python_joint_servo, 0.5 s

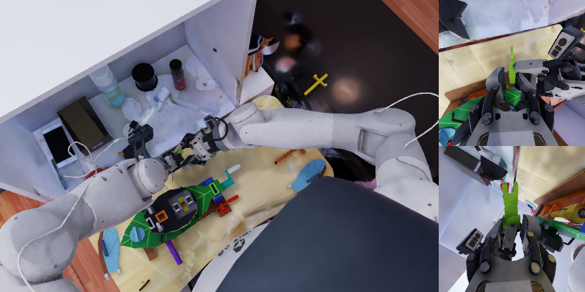R joints -55 -45 22 -93 94 28 -4, 427 -25 153, 32 74 -60, -86 -4 -51, 36. L joints -5 -84 54 -87 -74 6 1, 426 -11 155, 25 -45 -86, -19 -89 41, 23. Camera 131 39 1150, 25 -17 -95, -57 -82 0
right.servo_j([-0.966, -0.790, 0.392, -1.615, 1.639, 0.495, -0.073])
right.gripper.move(0.036)
left.servo_j([-0.092, -1.462, 0.934, -1.526, -1.285, 0.104, 0.018])
left.gripper.move(0.023)

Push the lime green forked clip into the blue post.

right.gripper.move(0.000)
left.servo_j([-0.086, -1.467, 0.933, -1.519, -1.285, 0.104, 0.017])
left.gripper.move(0.000)
